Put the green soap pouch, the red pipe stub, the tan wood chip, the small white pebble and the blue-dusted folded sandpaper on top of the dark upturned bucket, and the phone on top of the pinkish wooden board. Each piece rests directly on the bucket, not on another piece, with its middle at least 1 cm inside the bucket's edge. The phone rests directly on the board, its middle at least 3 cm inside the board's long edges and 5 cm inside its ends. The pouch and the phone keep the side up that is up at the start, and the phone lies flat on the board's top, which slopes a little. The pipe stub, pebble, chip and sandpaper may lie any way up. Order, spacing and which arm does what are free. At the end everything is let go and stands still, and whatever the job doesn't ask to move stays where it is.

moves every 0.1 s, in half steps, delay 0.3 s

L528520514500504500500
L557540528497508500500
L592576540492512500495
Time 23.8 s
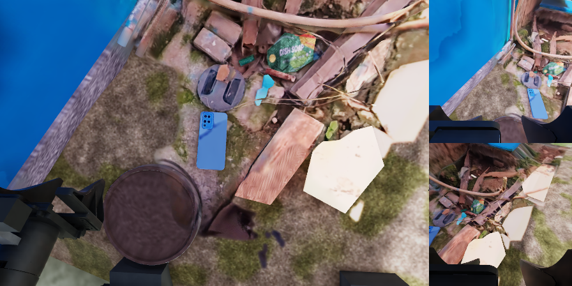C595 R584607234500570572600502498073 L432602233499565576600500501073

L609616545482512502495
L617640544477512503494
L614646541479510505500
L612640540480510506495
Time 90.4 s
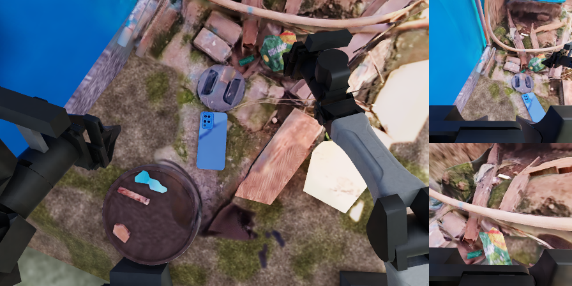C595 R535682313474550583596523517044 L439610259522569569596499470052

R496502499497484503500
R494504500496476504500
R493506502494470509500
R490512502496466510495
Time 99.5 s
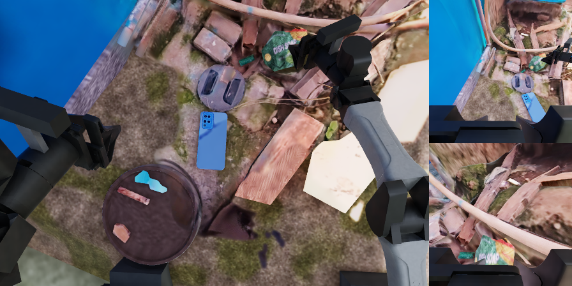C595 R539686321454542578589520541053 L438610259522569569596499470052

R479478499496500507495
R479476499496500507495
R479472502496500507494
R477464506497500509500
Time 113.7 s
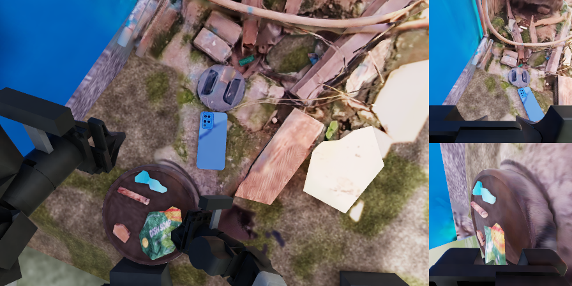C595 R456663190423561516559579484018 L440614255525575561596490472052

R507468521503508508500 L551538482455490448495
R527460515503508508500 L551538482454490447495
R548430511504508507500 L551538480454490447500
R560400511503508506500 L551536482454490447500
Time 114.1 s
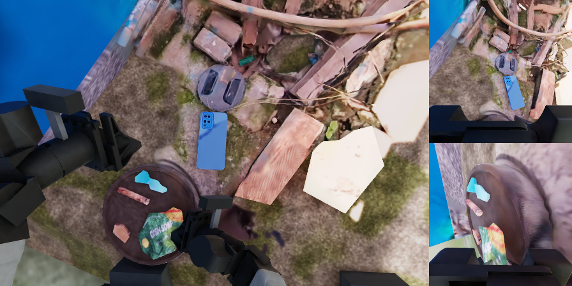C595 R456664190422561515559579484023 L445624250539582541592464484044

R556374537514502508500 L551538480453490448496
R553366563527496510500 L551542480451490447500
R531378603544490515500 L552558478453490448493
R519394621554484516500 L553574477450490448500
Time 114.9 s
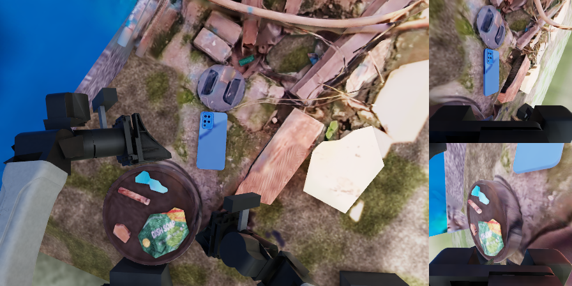C595 R476656194427566514567574498022 L459645241573568507565427521033

R512442637567470503500 L521534490490498490500
R515446640567470503500 L518518490491500492500
R517444643569470503496 L515512490493502493500
R519442647569470503495 L514514489491502494500
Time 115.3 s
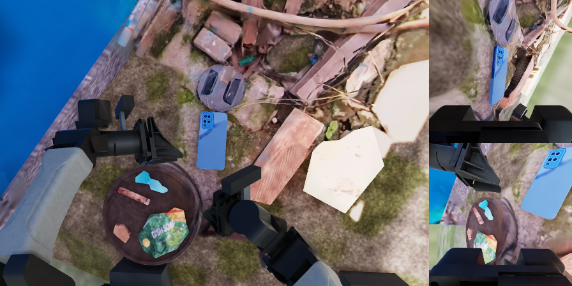C595 R480653209425564517566570528015 L462658240579562505558424530033

R520442648571470502500 L514514489493502496500
R522442650572470500500 L514514489493502496500
R525442650572470500500 L511510491493502496500
R526442651574470499500 L508506494
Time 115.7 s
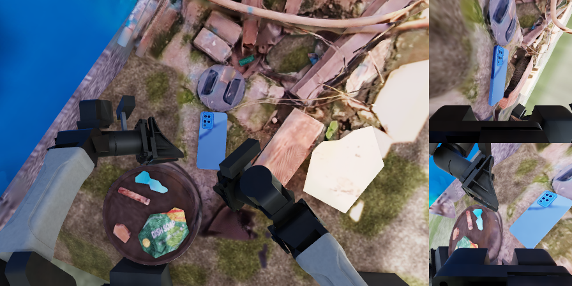C595 R485654224424562519561557556007 L462658240579561504557423530033

R525450655574470499500
R523458657575470498500
R506490646566476498492
R493518633559480499492
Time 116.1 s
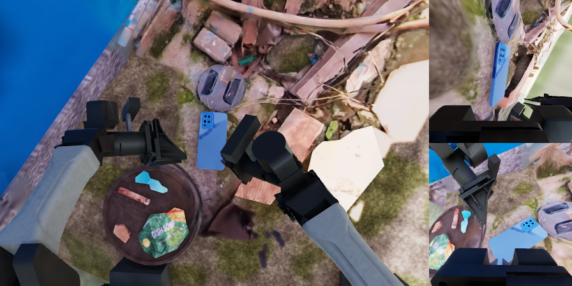C595 R490655241423560521549536579008 L464660239581559502556423532033

R476538605542488502500
R467544582531496505500
R467522571524504507500
R467500568521508510500
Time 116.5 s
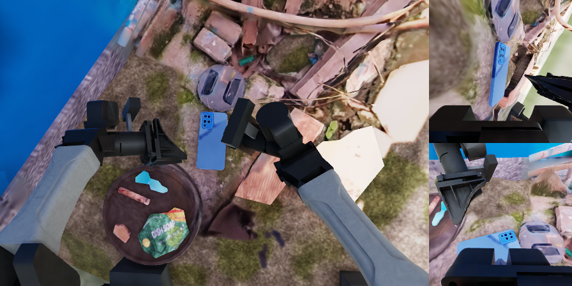C595 R491665256421558522536513593000 L464660239581559502555423532033

R471464564520510511500
R479458553516510507500
R488456547513510507500
R489456545513510507500
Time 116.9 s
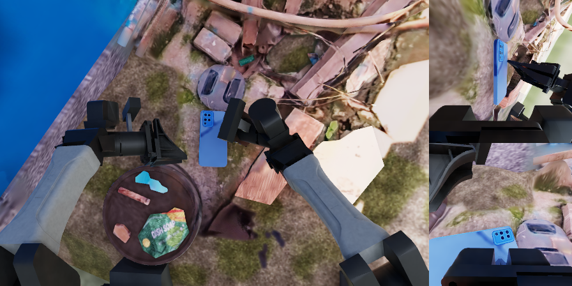C595 R487678261420556523532507595000 L464660239581559502555423532033

R489456545513510507500
R489456545513510507500
R492458540511510506500
R496464533507508504500
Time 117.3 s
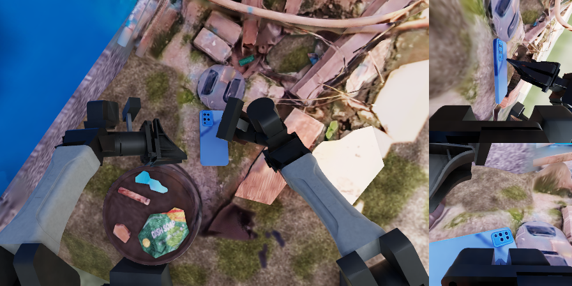C595 R487678261420556523532506595000 L464660239581559502555423532033

R500476520503506503500
R502482513
R504490507
R503490506
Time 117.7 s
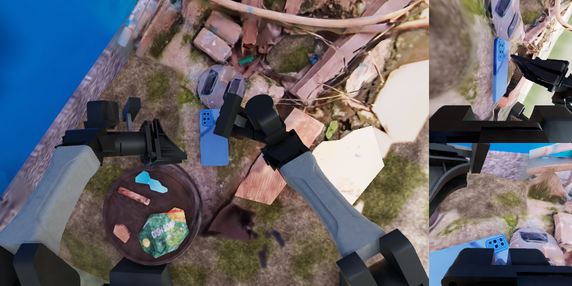C595 R485675265420553527534503594000 L464660239581559502555423532033

R501490504
R500490503
R500490503
R501490501
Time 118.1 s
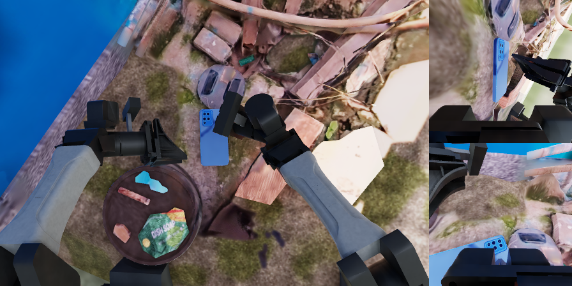C595 R485674266420553528535503594000 L464660239581559502555423532033

R500492500
R500492500
R500492500
R500492500
R500492500
R499492501
R500492500
R499492501
R499492501
R496504507
R493516513
R493516513
R496536510
R500558503
R501570501493500496500
R506576494491500494500
R510582490491500494500
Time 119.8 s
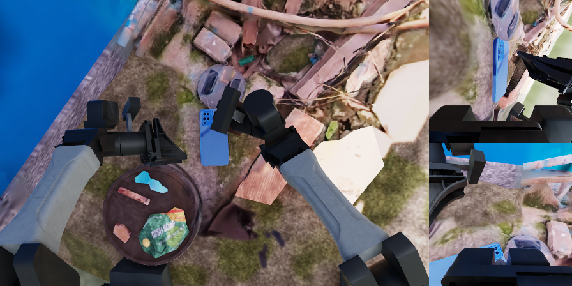C595 R483669269419550530535500594000 L464660239581559502555423532033

R510582490491500494500
R510578490491500494500
R510582487491500494500
R508580489491500494500
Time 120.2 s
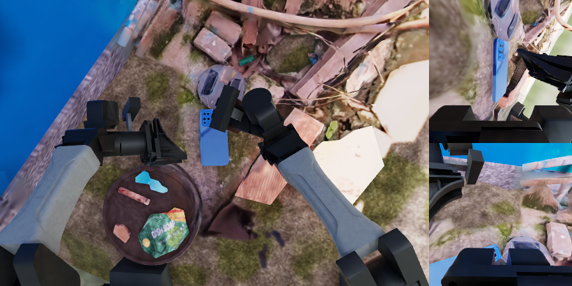C595 R482671270419549531535500594000 L464660239581559502555423532033

R510578490491500494500
R510576487491500494500
R508570489491500494500
R508564491493500496500
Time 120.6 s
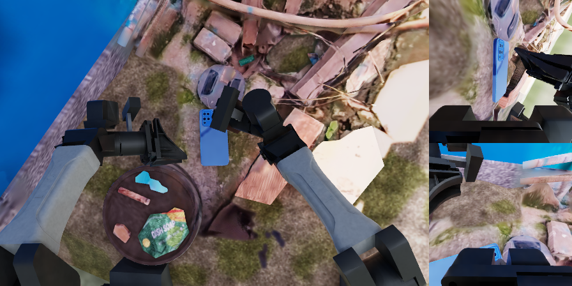C595 R482673270419550531535500594000 L464660239581559502555423532033

R507562490493500496500
R508564489491500494500
R510558487491500494500
R508540491494500497500
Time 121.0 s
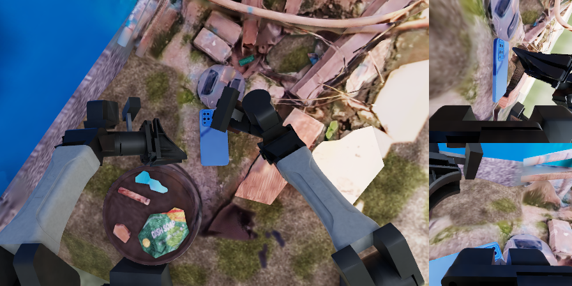C595 R482674270419550530535500594000 L464660239581559502555423532033

R503516497
R501512496
R501510496
R501510496
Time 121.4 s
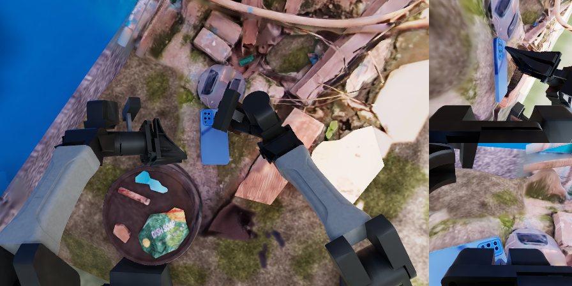C595 R483681269419552529535502594000 L464660239581559502555423532033

R501510496
R501510496
R501510496
R501510496
R501510496
R501510496
R501508496
R501508496 L510514504500498497500
R501508496 L523530508498494493500
R501508496 L533544507494492489500
R503508497 L541556492483492483500
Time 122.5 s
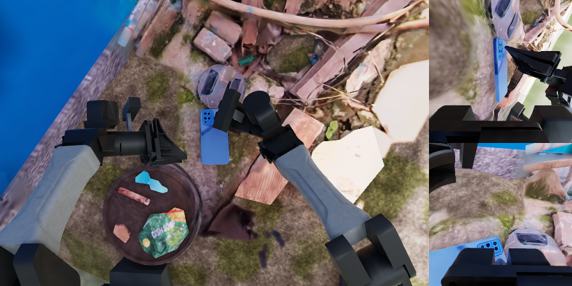C595 R483681269419551529535502594000 L464660239581559502555423532033

R503508497 L542562477474492483500
R503508497 L542556474474494486500
R503508497 L542540474477494489500
R503508497 L541530478481496490500
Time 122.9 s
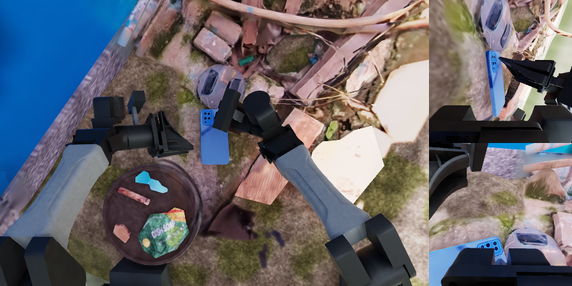C595 R483681269419551529535502594000 L469666245583556508552419528033

R503508497 L538530473482496493500
R501508496 L535532470480498495500
R501508496 L522534469482498496488
R503508497 L512536467483500497488
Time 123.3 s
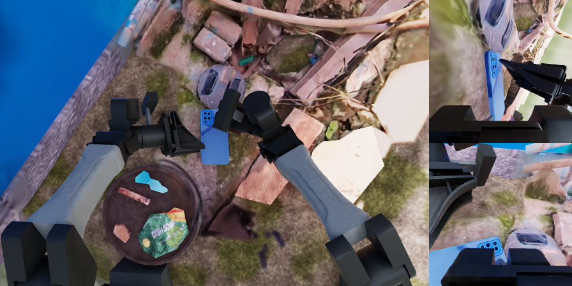C595 R483681269419551529535502594000 L475668245584553509549418530033

R511482494 L504536467483500497490
R520458491 L498534470486498497495
R537414483 L498526473486498495488
R549370475 L498518476486496492495
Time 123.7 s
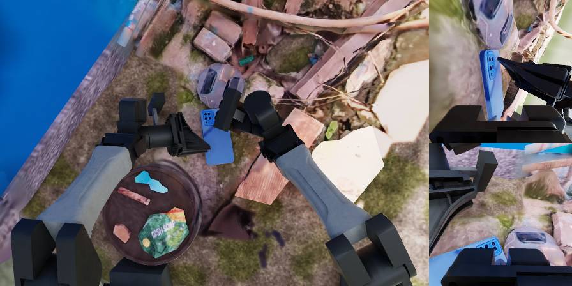C595 R484681270419551529535502594000 L479669245585553508548418532018

R565338465504504501500 L500510480487496487494
R570310465514506505500 L501504482487494485500
R583306458518510507500 L501484482489496486500
R593322451518514504500 L500466477487498490500
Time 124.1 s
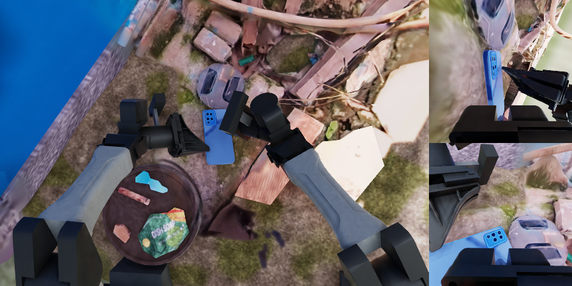C595 R493678262424560525538510592000 L479669245585551509546418533000

R604352439517518500500 L508440480497498483500
R609372431514520497500 L517416488511498477500
R612382428513520496500 L525404491517500471500
R612380431514520497500 L529408484512502470500
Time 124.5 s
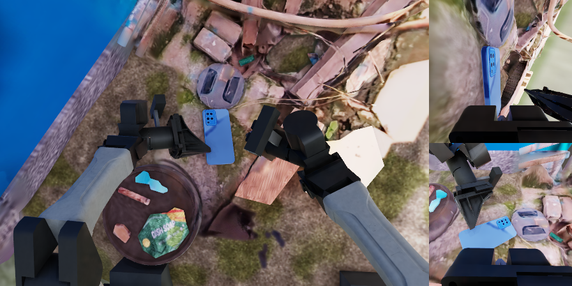C595 R506661252426561529543509590000 L480667244587548508542417536000

R612380433516520498500 L528426477505502472500
R611384432518520498500 L525438471498502473500
R611390429517520497500 L515460473490502482500
R611396426518518496500 L507476473486502489500
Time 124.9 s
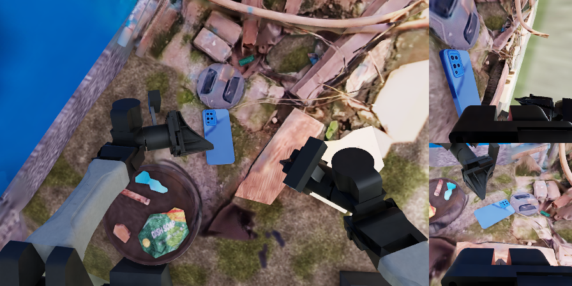C595 R526651236434567534553510584000 L484655247592535516532407521000

R608402429518518496500 L500488477490502493500
R602408432518516496500 L498492479493502496500
R587420442518512496500 L498492482496502496500
R573430451521508495500 L498492482496502496500
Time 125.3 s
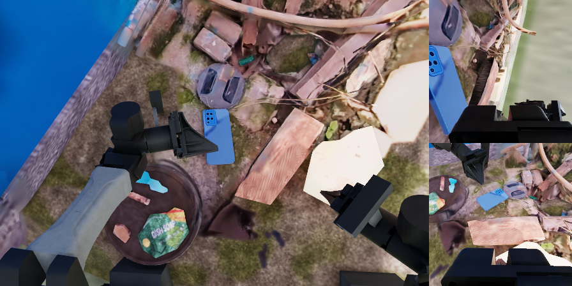C595 R545639221442571540564510576000 L487650246595528516524405521000

R541448473520500497500 L500492486
R517460491521496501500 L498494493
R500468500518494501500 L500496497
R497470500517494503500
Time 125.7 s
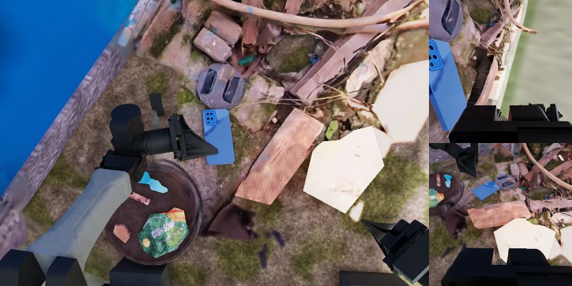C595 R561630210450573546573507569000 L487649244595527515523405523000

R496470499516494504500
R496470499516494504500
R496474499514496503500
R499482499511498503500
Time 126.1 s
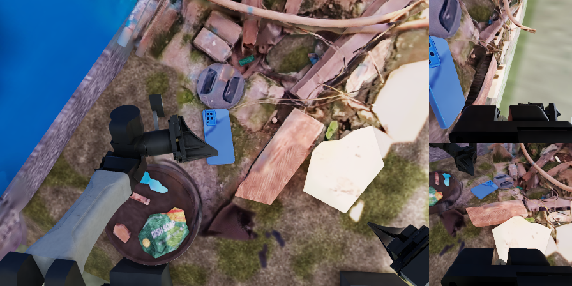C595 R561629210450573546572505569000 L487649243595526515522405523000

R499492499
hold
hold
hold
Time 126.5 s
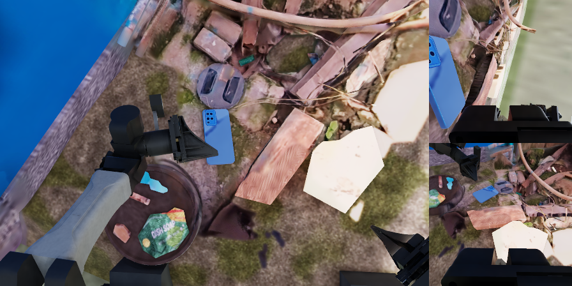C595 R561626210448569550570502571000 L487649243595526515522405523000

hold
hold
hold
L493504499499502504514
